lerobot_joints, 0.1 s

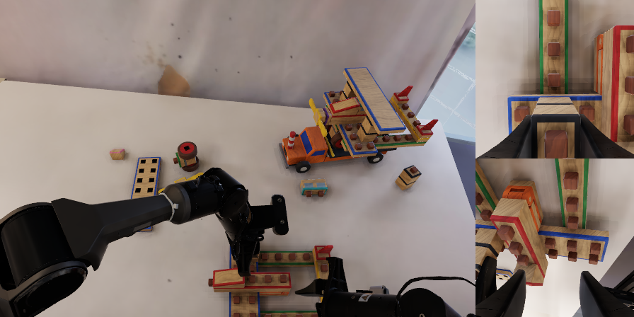R joints 19 61 -23 48 46 72, 149 -134 127, 16 58 -80, -98 0 -20, 39. L joints -46 112 -80 -12 51 43, 267 -29 85, 3 -23 -97, -99 -14 1, 31. Camera 2 -36 733, 60 8 -79, 13 -99 0
{"right_j1.pos": 19.3, "right_j2.pos": 61.0, "right_j3.pos": -22.7, "right_j4.pos": 47.8, "right_j5.pos": 46.0, "right_j6.pos": 71.9, "right_grip.pos": 39, "left_j1.pos": -46.2, "left_j2.pos": 111.5, "left_j3.pos": -79.6, "left_j4.pos": -11.9, "left_j5.pos": 50.8, "left_j6.pos": 42.6, "left_grip.pos": 31}

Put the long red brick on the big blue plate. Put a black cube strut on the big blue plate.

{"right_j1.pos": 19.3, "right_j2.pos": 61.0, "right_j3.pos": -22.7, "right_j4.pos": 47.8, "right_j5.pos": 46.0, "right_j6.pos": 71.9, "right_grip.pos": 39, "left_j1.pos": -47.0, "left_j2.pos": 113.9, "left_j3.pos": -77.6, "left_j4.pos": -10.1, "left_j5.pos": 50.1, "left_j6.pos": 41.0, "left_grip.pos": 0}
